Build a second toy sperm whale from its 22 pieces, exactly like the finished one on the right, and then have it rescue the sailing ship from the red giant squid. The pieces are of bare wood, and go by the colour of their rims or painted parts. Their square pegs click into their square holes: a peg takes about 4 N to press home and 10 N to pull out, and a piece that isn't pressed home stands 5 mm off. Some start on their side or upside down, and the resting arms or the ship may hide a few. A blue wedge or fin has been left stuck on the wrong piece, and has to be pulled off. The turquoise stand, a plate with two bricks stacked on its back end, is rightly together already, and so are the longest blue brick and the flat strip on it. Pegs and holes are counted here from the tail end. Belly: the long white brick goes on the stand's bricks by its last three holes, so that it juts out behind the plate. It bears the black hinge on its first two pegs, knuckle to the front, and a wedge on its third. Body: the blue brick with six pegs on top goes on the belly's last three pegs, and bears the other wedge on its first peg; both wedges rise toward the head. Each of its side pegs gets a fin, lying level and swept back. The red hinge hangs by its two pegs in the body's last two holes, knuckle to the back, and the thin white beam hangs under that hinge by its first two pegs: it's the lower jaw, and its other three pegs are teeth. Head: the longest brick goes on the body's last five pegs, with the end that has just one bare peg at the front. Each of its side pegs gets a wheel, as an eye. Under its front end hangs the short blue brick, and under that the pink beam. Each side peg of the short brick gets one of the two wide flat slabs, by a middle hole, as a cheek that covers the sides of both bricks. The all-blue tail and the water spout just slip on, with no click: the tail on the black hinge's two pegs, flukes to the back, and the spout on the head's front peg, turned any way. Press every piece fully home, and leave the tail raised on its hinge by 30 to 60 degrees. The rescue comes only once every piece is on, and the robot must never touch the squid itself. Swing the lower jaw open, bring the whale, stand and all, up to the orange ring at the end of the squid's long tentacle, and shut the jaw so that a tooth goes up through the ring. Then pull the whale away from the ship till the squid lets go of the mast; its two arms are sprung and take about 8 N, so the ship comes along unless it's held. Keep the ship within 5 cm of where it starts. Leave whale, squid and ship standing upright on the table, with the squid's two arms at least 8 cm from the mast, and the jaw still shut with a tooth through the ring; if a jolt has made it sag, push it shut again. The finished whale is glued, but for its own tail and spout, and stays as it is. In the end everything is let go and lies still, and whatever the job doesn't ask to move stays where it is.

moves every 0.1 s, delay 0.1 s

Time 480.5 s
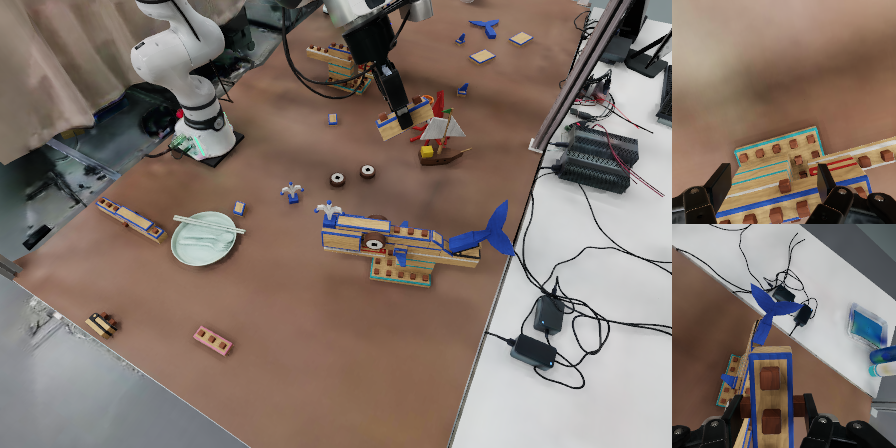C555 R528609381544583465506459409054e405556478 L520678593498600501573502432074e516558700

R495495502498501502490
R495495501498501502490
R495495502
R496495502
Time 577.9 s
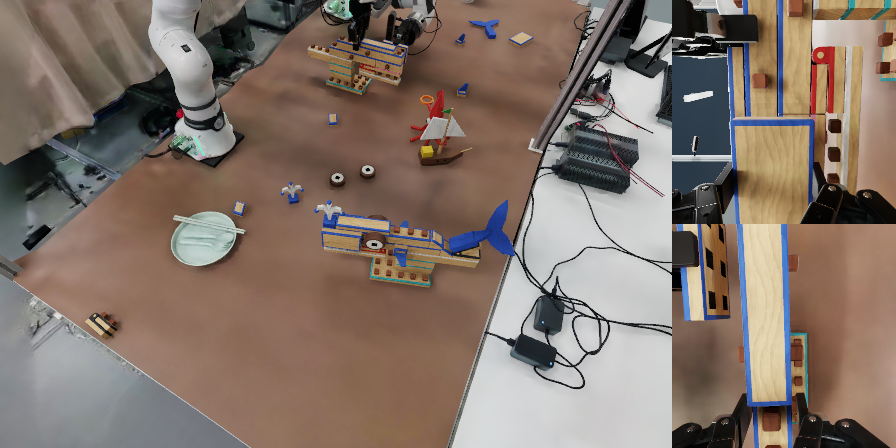C555 R516684576500600500455500411042e426567514 L547687572455500411499600500064e561580684

L497502486
L497502485
L497502485
L497502484
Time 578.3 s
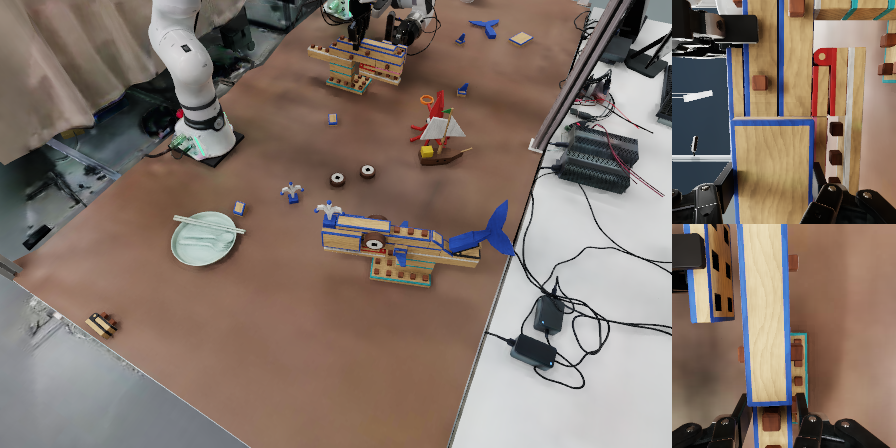C555 R516684576500600500455500411042e426567514 L547687571455500411499600501064e561580683

L498502486
L499502487
L500503488
L500503488
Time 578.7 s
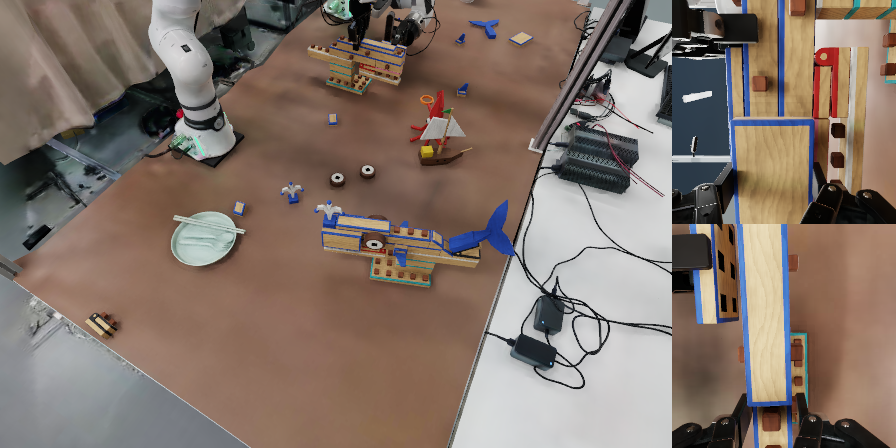C555 R516684576500600500455500411042e426567514 L546687571455500411499600501064e560580683

L500503488
L499503490
L499503492
L500504496
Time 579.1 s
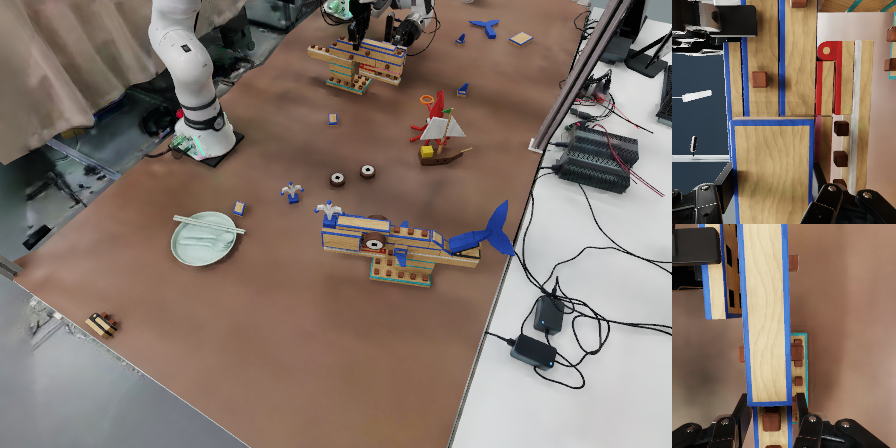C555 R516684576500600500455500411042e426567514 L546687568455501410500600501064e560580682

L501504498
L502504500
L502503500
L501501501
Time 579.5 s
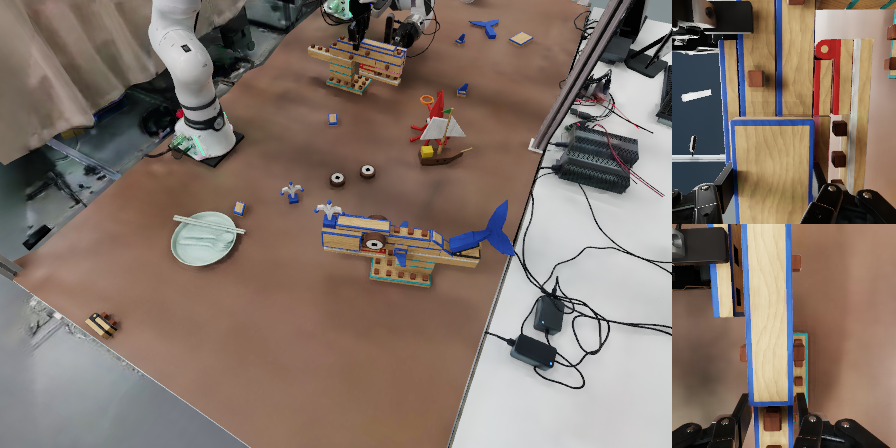C555 R516684576500600500455500411042e426567514 L546688567456501410500600501064e560581681

L501500501
L501498501
L501498501
L501498501
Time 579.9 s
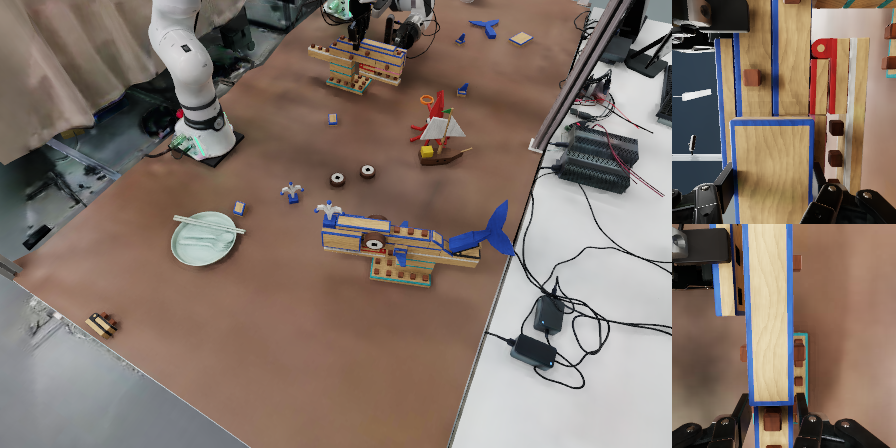C555 R516684576500600500455500411042e426567514 L546688567456500410500600501064e561582681

L501498501
L501498501
L500498502
L500498502
L500498502
L500498502
L500498502
L499498502
L499499502
L498499502
L498500502
L498500499
L497500497500501500490
L497500497
L497500497
L497500497
L497500497
L497500497
L498500497
L498501498
L498501498
L498501498
L499501498
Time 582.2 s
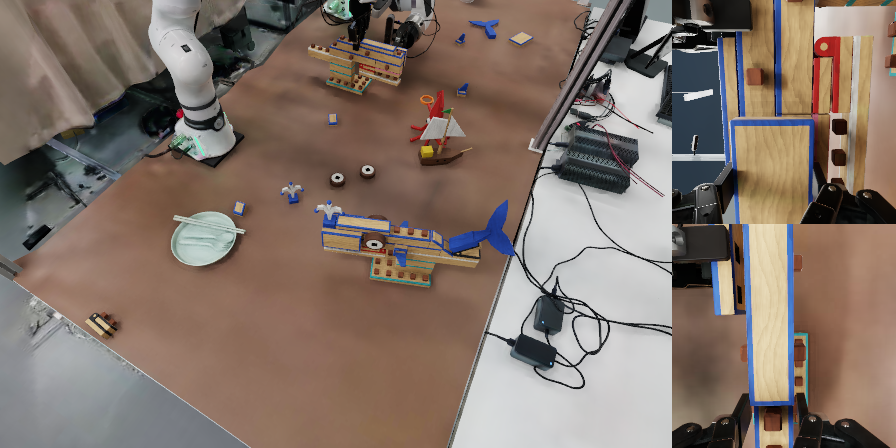C555 R516684576500600500455500411042e426567514 L546687567456500410500600500064e561582681

L499501498
L499502499
L500502499
L500502500
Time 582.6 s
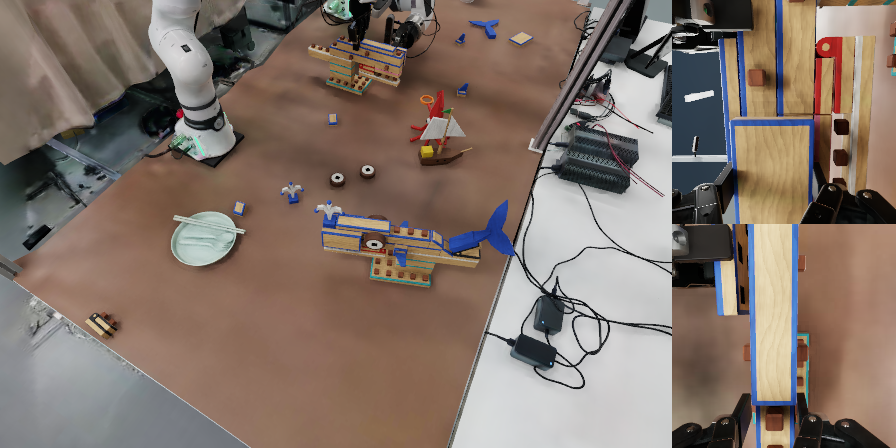C555 R516684576500600500455500411042e426567514 L546687566455500411500600499064e561582681

L500503500
L500503500
L500503500
L500502500
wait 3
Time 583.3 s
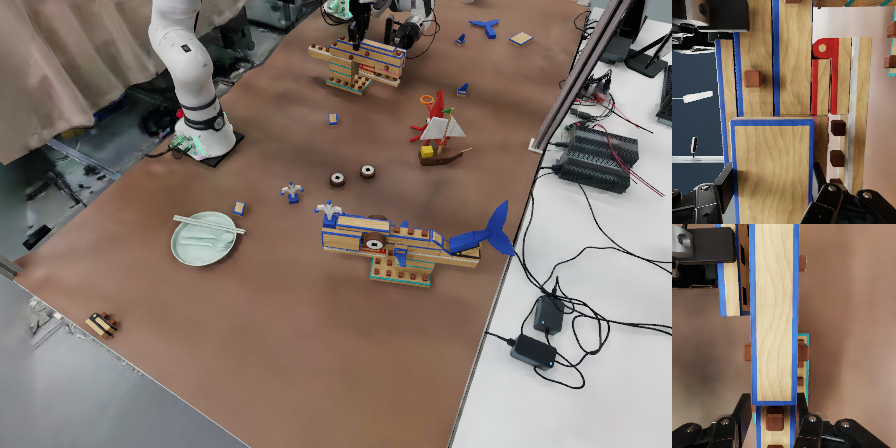C555 R516684576500600500455500411042e426567514 L546688566455500411500600500064e561582681

hold
L501500499500501500490
L501500498500502500490
L501500498
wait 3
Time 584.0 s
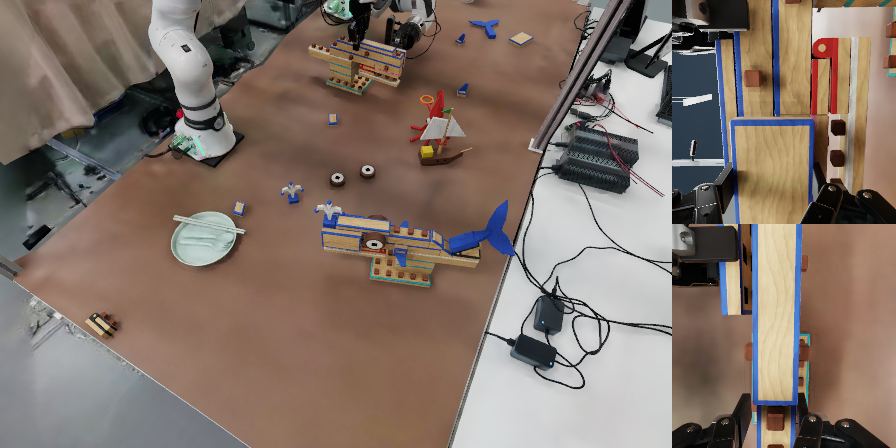C555 R516684576500600500455500411042e426567514 L546688566454500411500600500064e561582680

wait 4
L502500504
L504500506500501500490
L504499507
L504498505
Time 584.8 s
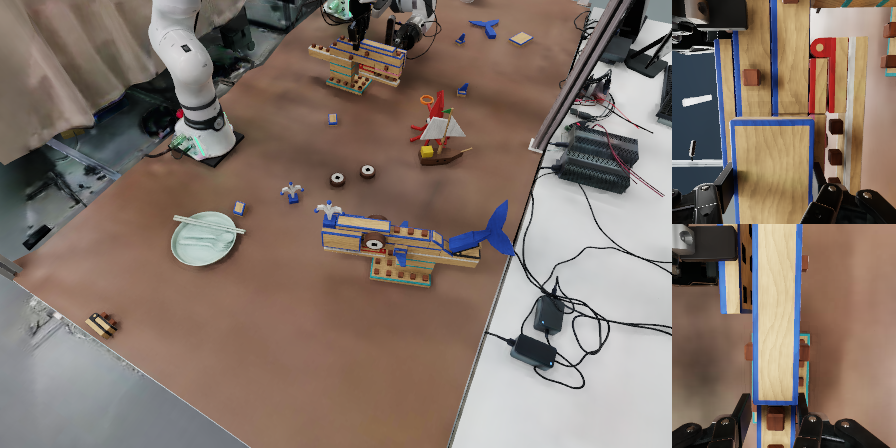C555 R516684576500600500455500411042e426567514 L546689567453501412500600501064e561583680

L503497503
L501496501
L500495499
L500495499
L499496498
L499496498
L498496499
L499496499
L499497499
L499497499
L499497499
L499497499
L499497500
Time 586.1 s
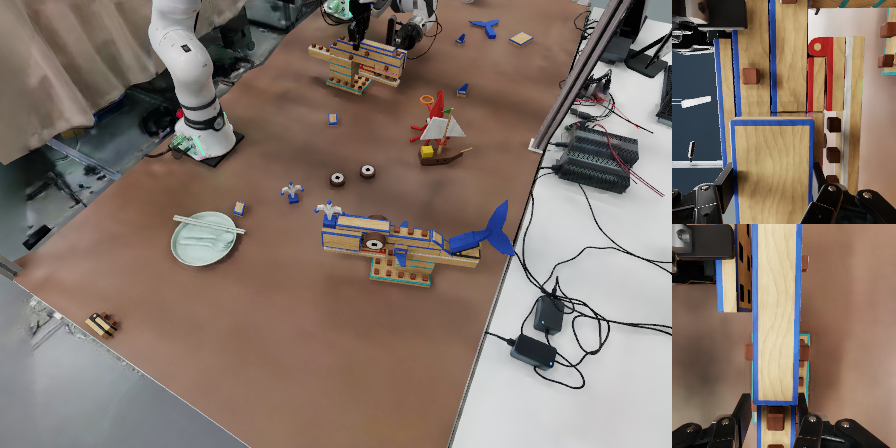C555 R516684576500600500455500411042e426567514 L546688566452501412500600500064e561583680

L500498500
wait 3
L500499498
L499499495
L499499495
L499499495
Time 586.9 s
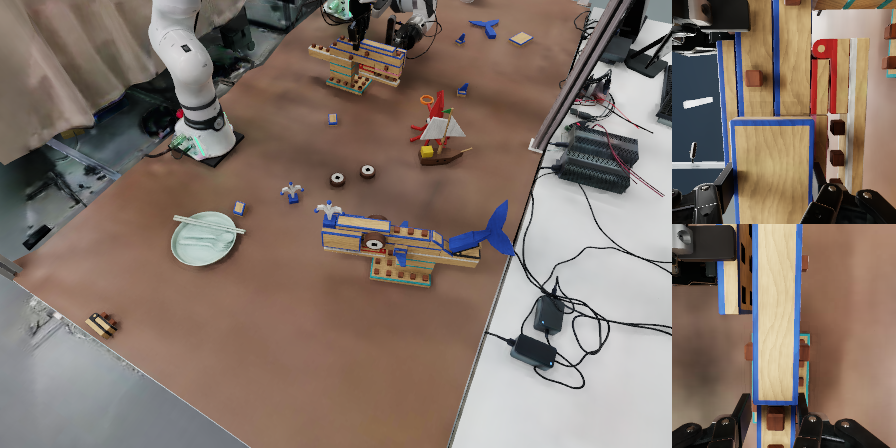C555 R516684576500600500455500411042e426567514 L545688566452500412500600500064e561583680

L501500496
L501501496
L501501496
L501501496
L501501496
L500501496
L500501497
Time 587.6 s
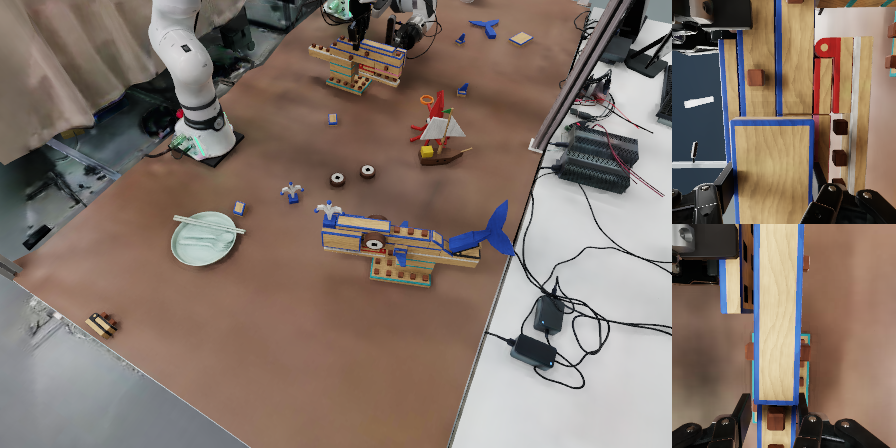C555 R516684576500600500455500411042e426567514 L546687565453499412500600499064e561583680

L500502498
L500502499
L500502500
L500502500
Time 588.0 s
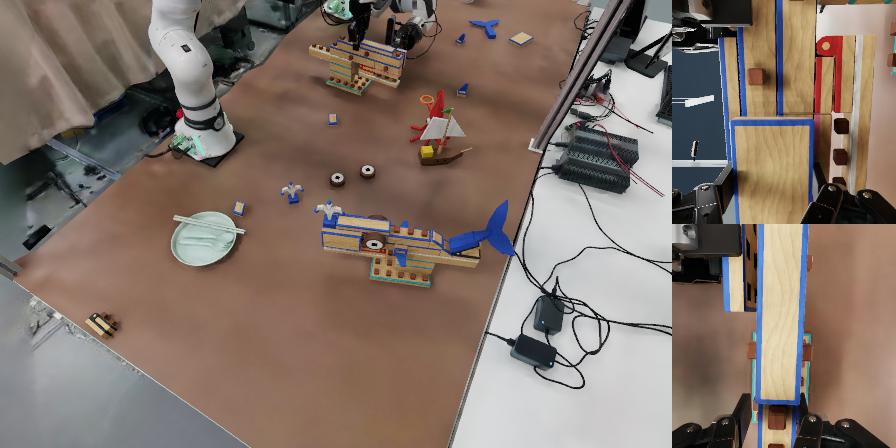C555 R516684576500600500455500411042e426567514 L546687565453500412500600500064e561583680

hold
hold
hold
hold
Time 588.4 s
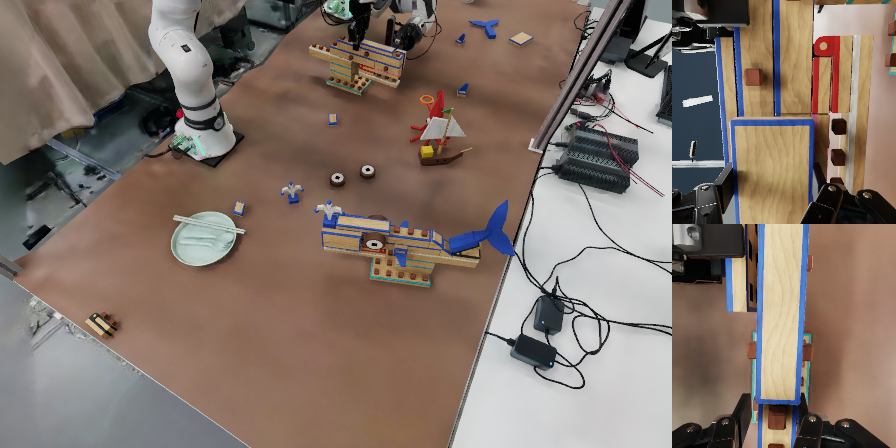C555 R516684576500600500455500411042e426567514 L546688565453500412500600500064e561583680

hold
L499500499500502500490
L498500496
L497501495
L497500496
L498500497
hold
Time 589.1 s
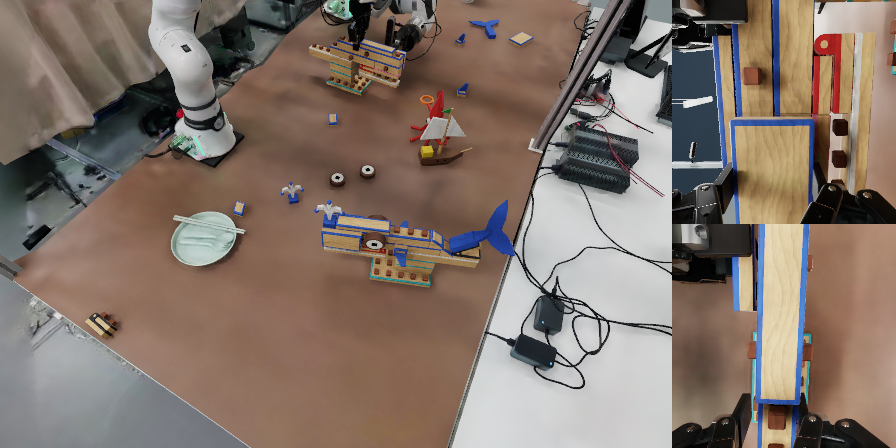C555 R516684576500600500455500411042e426567514 L545688563452500412500600500064e561583679

hold
hold
R500500500500500500460
R500500500500500500460
R500500500500500500460
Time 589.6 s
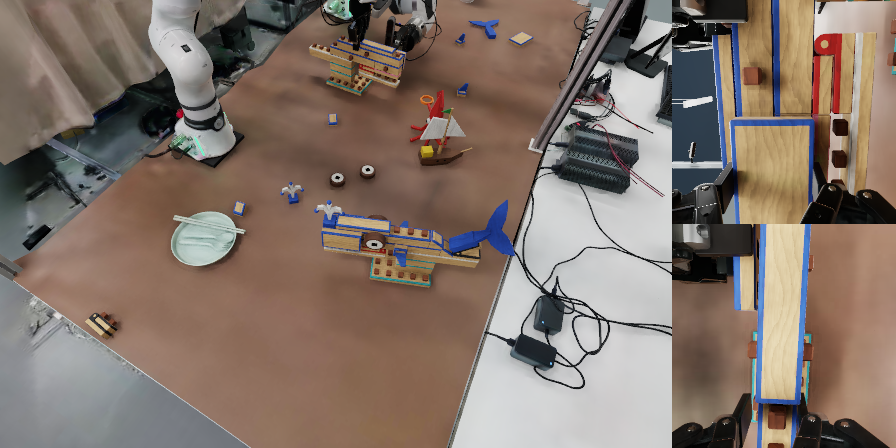C555 R515684575500600500455500411033e426567514 L545688563452500412500600500064e561584679

R501500501500499500467
R501500501500499500467
R501500501500499500467
hold
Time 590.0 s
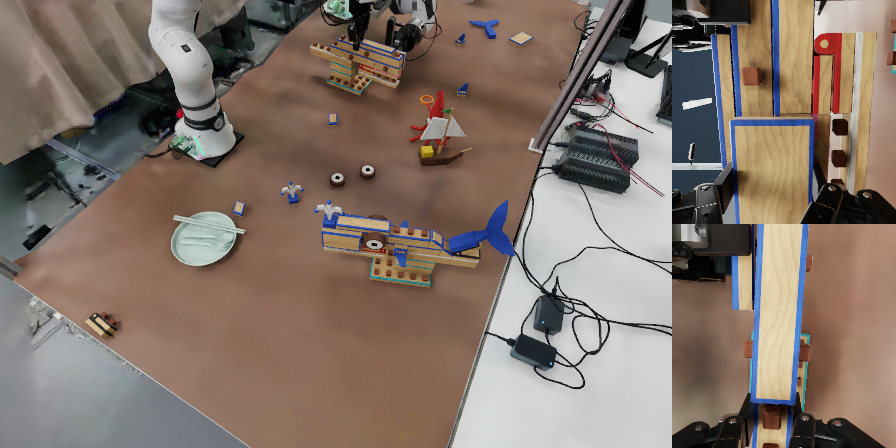C555 R515684575500600499455500411033e425567514 L545688563451500413500600500064e561584679

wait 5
R500506500500499501490 L500500499500501500490
R499511500499500502490 L499500498
R498516499 L499500498
R498517499 L499500498
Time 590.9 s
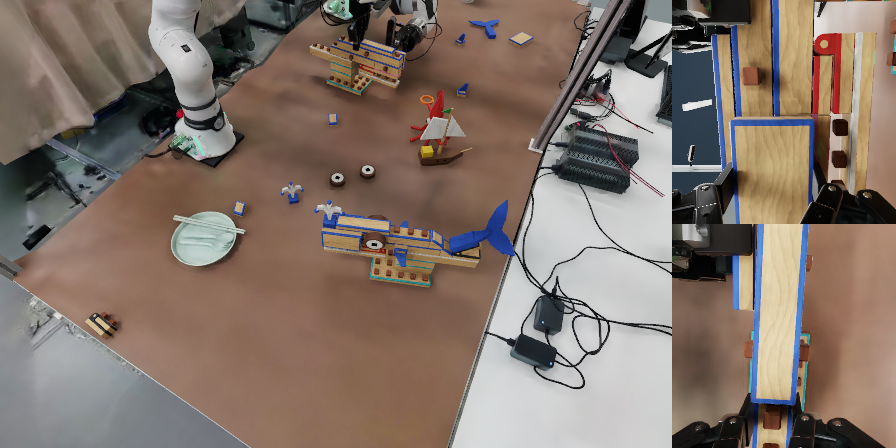C555 R515684575500600499455499411033e425567514 L545688563451500413500600500064e561584679

R498517499 L497500495
R498517499 L496500493
R498517499 L495500491
R498517499 L494500489
R498517499 L493500488
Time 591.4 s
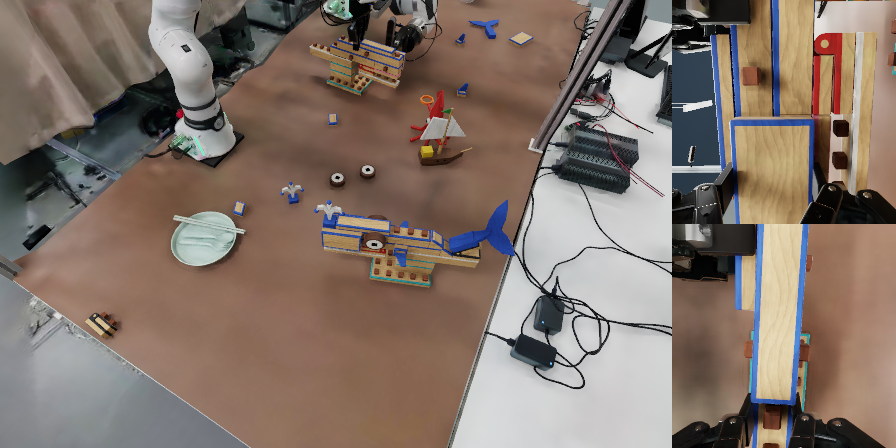C555 R515684575500600500455499411033e425567514 L544688562450500413500600500064e562584679

R498517499 L493500487
R498517499 L493500488
R498517500 L493500489
R498517500 L493500489
R498517500 L493500489
R498517500 L493500489
R498517500 L493500489
R498517500 L493500489
R498517500 L493500489
R499508500500499501490 L497500494
R500500500500499500490 L500500500
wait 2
R500500500500499500514 L500500500500500500520
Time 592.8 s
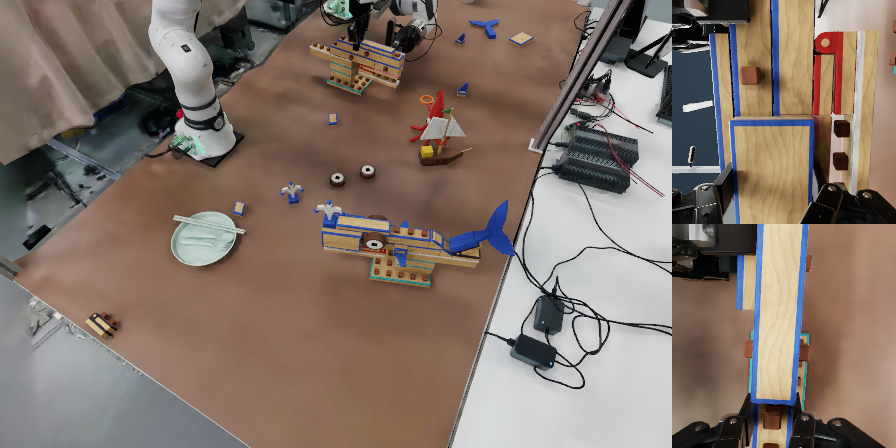C555 R515684575500600500455499411033e425567514 L544688562450500413500600500064e562584678

R500500500500499500509 L500500500500500500520
R500500500500499500509 L500500500500500500520
R499500500500500500505 L500500500500500500515
L499501501
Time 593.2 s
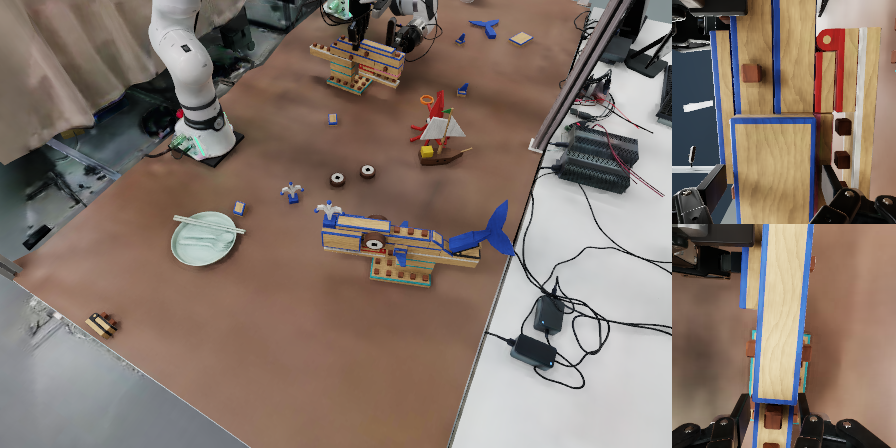C555 R515684575500600500457500410042e425567514 L545687561450500413500600500083e562585678

L498501502
L498501502
L499501502
hold
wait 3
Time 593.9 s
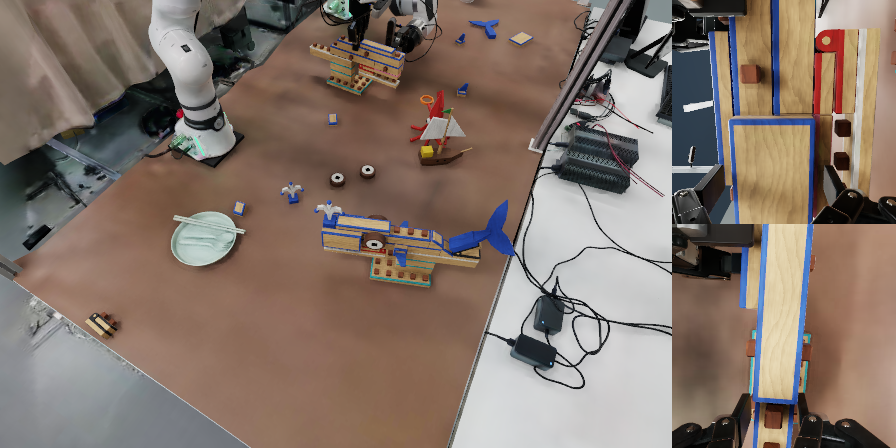C555 R515684575500600500456500410042e425567514 L544688561450500413500600500083e562585678

R495500502500502500500 L508500515
R490500505 L515500527
R486500507500502500500 L521499538
R480500510500503500500 L524486542505500497500
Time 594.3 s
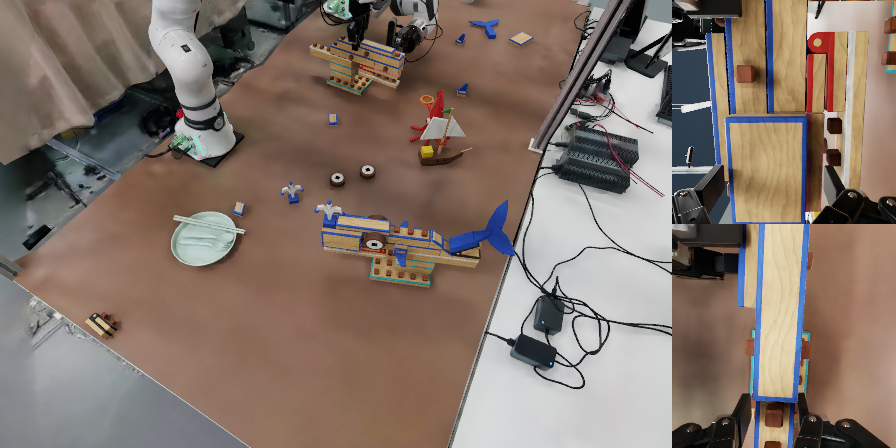C555 R514684576499600500454500411042e425567514 L547690565450501414500600501083e562583680

R477499512500503499500 L523474542510499494500
R474499514500503499500 L514461532516500490500
R473498514500503499500 L505455522520500487500
R480498509 L498462515516500489500
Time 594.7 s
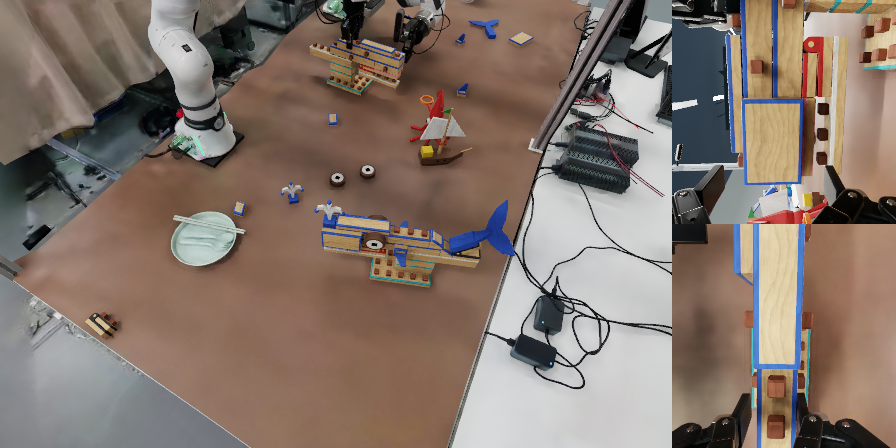C555 R507685581499600500450500413042e423566514 L554684573451516414507599514083e555575687

R482498507500502499500 L493466512515500489500
R484499506 L491474512514500490500
R485499506500502499500 L494480511514500491500
R487499505 L496485509510500494500
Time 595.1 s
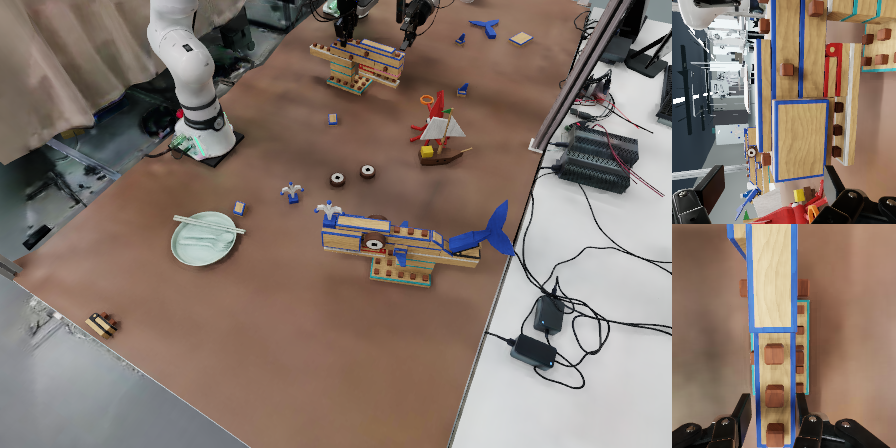C555 R504685583499600500448500414042e421565514 L553676574452531418515595527083e543565693

R491499503 L497485508509500494500
R494499501 L498488508508500495500
R496499500 L498489508508500495500
R497499500 L498488507508499495500
